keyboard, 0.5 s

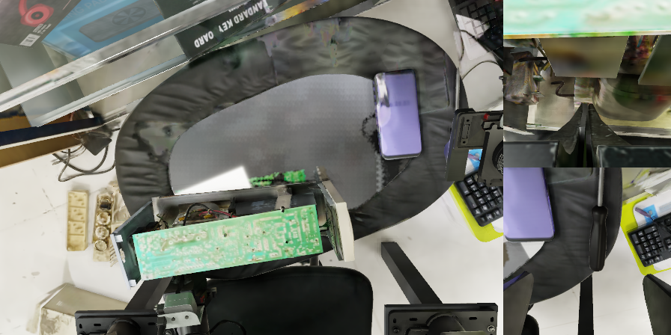R 297 645 -83, -1 94 33, 100 -1 7, 86. L -160 729 -284, -17 25 95, 99 2 17, 0. Camera 784, -6 98 -18, 100 6 0

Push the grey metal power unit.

L> w1
